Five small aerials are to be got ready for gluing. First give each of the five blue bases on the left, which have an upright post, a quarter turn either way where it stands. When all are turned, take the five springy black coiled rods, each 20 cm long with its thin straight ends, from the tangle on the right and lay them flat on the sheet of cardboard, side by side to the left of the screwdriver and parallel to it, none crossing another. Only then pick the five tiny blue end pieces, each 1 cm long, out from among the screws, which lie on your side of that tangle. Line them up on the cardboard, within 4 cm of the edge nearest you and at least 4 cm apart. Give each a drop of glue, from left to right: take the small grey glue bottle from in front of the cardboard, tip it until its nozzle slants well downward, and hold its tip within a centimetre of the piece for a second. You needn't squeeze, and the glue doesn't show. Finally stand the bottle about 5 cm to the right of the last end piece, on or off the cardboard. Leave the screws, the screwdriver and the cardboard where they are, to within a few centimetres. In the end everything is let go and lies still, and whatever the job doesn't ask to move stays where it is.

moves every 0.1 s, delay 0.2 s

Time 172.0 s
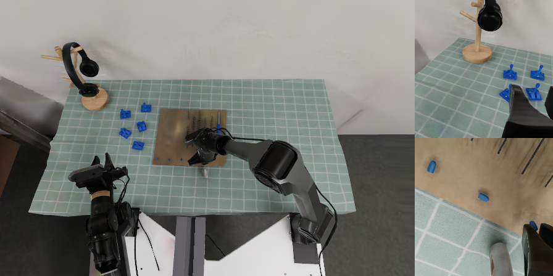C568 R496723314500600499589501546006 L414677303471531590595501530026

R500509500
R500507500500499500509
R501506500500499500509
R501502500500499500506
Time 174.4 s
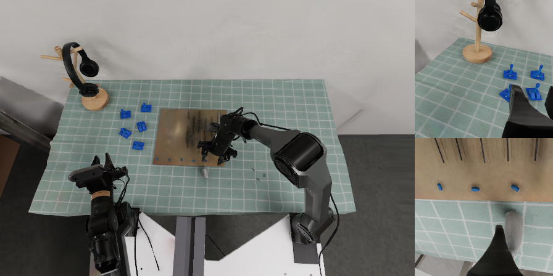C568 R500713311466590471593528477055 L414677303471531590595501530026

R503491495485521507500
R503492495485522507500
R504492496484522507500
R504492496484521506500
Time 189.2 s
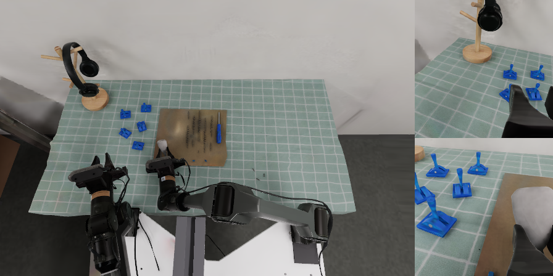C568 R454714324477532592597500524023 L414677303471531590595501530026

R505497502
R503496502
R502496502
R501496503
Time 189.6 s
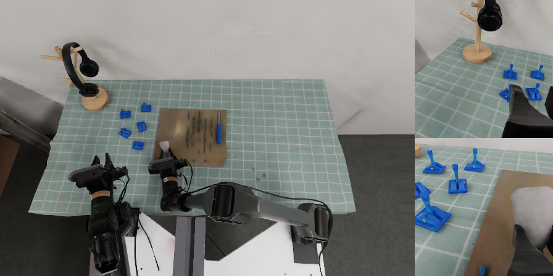C568 R456715324477532592597500524023 L414677303471531590595501530026

R501496503
R501497502
R501497502
R501497502
R501497502
R501497502
R501497502
R501498502
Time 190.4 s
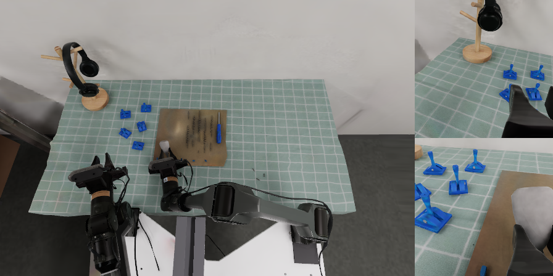C568 R455715324477531592597501524023 L414677303471531590595501530026

R501499501
R501499501
R501499501
R501499501
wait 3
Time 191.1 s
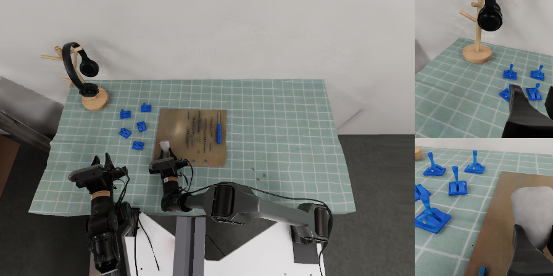C568 R456715324477531592597501524023 L414677303471531590595501530026

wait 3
R507495501499498500490
R513490501499497500490
R518492501499496500490
R517498500499496500490
R515503499498496500490
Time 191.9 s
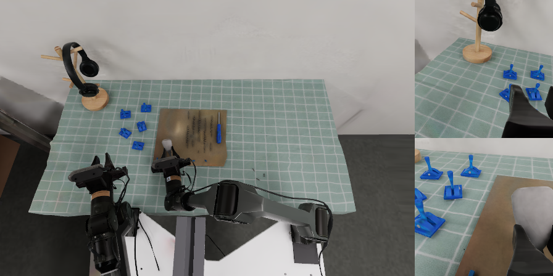C568 R461711325475530592597500526023 L414677303471531590595501530026

R510504499498496500490
R507506499498497500490
R505507498
R505508498
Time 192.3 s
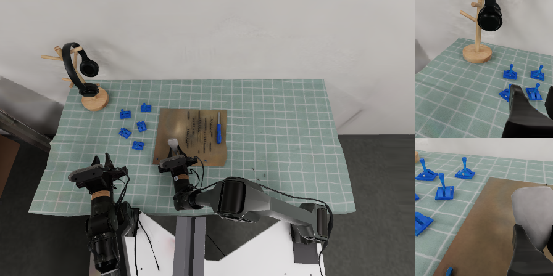C568 R465711325473530591596500528023 L414677303471531590595501530026

R506508498
R505507499499498500490
R503506500
R501505500
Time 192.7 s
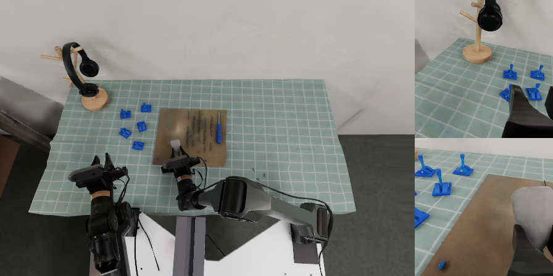C568 R467713324472531591596500530023 L414677303471531590595501530026

R500505500
R500505499
R500506499
R501506499
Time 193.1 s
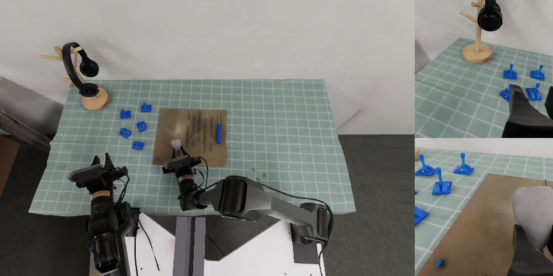C568 R467713324471530591595501531023 L414677303471531590595501530026

R501506499
R501506499
R501506499
R501506499
R500505499
R500503499
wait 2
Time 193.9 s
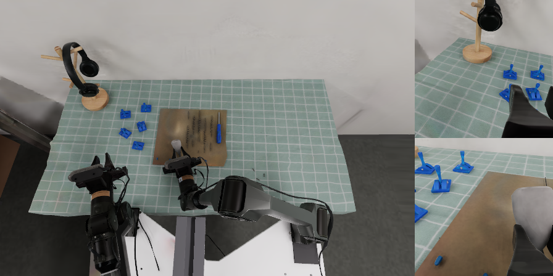C568 R467714324471531591595501531023 L414677303471531590595501530026

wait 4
R507496500
R516491499
R522491499
R522491500
R519492502
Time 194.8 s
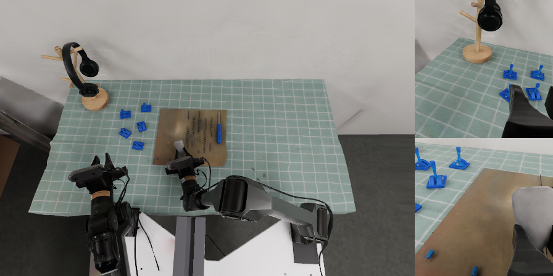C568 R472714323471532590595499531023 L414677303471531590595501530026

R514491503
R511493503
R509494503
R509496503
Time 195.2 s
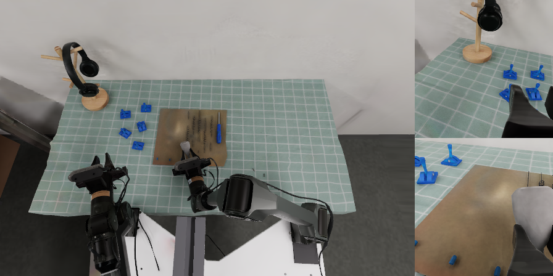C568 R477714323471533590595500531023 L414677303471531590595501530026

R509496503
R509497503
R506497503
R504497503
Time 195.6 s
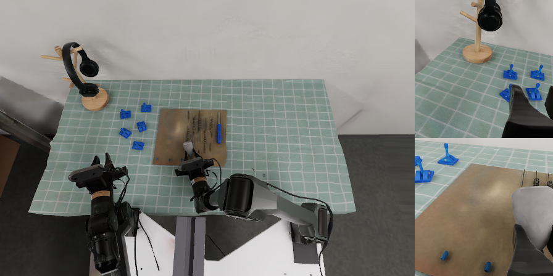C568 R480715322470533590595501531023 L414677303471531590595501530026

R502497503
R502498503
R502499503
R502499503
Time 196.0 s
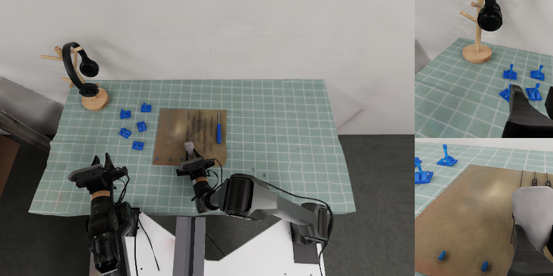C568 R480715322470533590595501531023 L414677303471531590595501530026

R502498503
R502498503
R502498503
R502498503
R502498503
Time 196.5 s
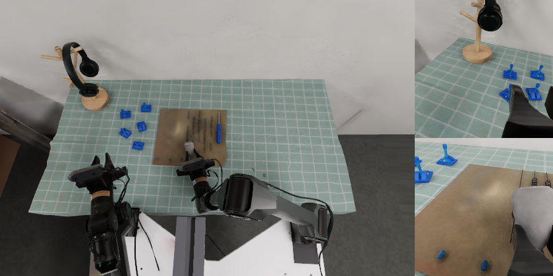C568 R480715323470532590595501531023 L414677303471531590595501530026

R501498502
hold
hold
hold
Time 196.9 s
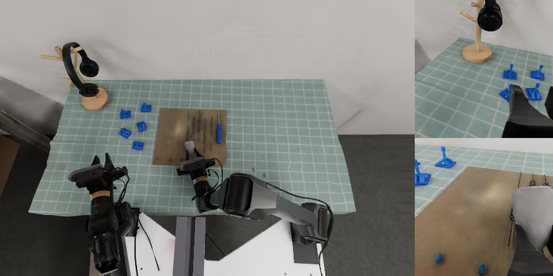C568 R480715323471531590595501531023 L414677303471531590595501530026

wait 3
R507495500499500499490
R514491500498501499490
R520491501497501499490
R519493501497500500490
R517497501496500501490
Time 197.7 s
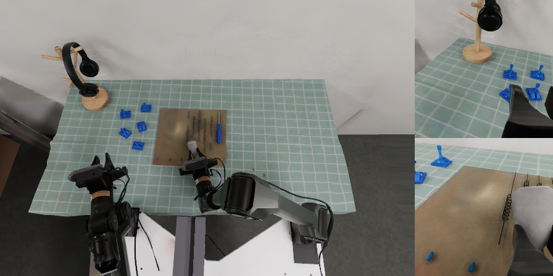C568 R485713323472532590595499530023 L414677303471531590595501530026

R511499500497500501490
R507502500
R506503499
R506504499
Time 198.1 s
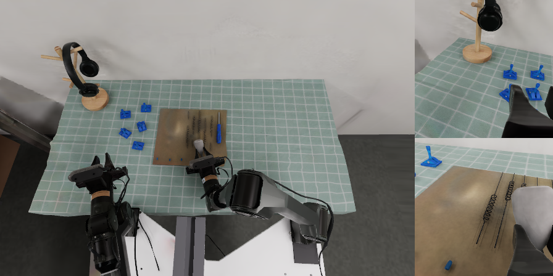C568 R490713324472534590596500530023 L414677303471531590595501530026

R506504500
R505503500
R503503500
R502504500
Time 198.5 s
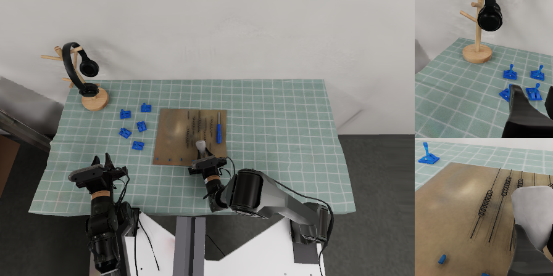C568 R492714323472535589595501530023 L414677303471531590595501530026

R501504500
R501504500
R501503501
R500502501
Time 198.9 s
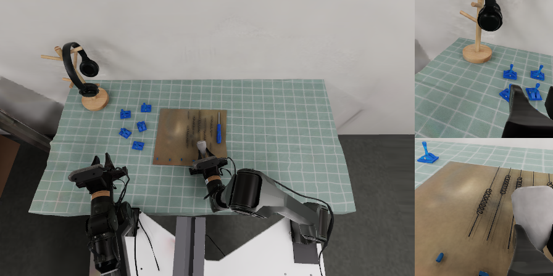C568 R492715323472535589595501530023 L414677303471531590595501530026

hold
hold
hold
hold
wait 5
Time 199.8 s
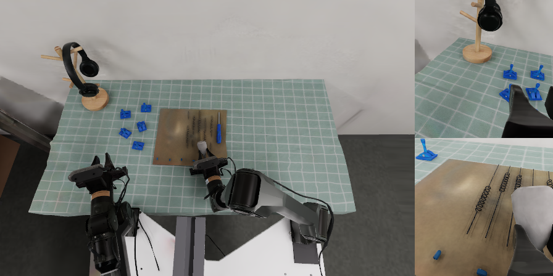C568 R492716323472535589595501530023 L414677303471531590595501530026

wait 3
R501495500494502503490
R502491499488503506490
R503492498482505508490
R505497496477506509490
R507501495475507509490
R508502494475507509490
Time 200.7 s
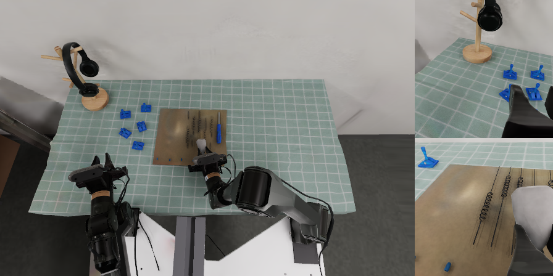C568 R492712324472543586596513524023 L414677303471531590595501530026

R507502493475507510490
R507502492475506510490
R507502491475506510490
R506502490475506510490
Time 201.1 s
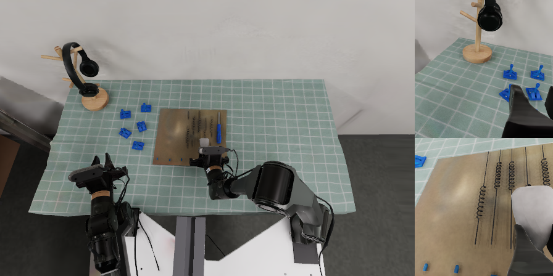C568 R494711324473560576595530510023 L414677303471531590595501530026

R506502490475506511490
R505502489475506511490
R504501489476505512490
R503501489476505512490
